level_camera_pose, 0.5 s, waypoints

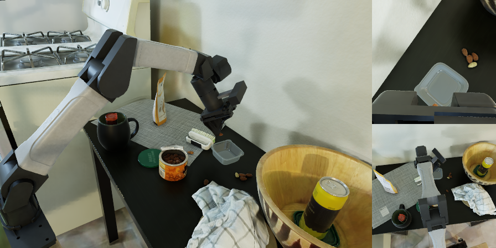R 127 418 646, 56 82 -10, -39 15 -91, 11. Camera 503, 3 52 85, 100 -6 0
R532605411556582490461515409011

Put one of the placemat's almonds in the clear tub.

R541609408560579485470505405000
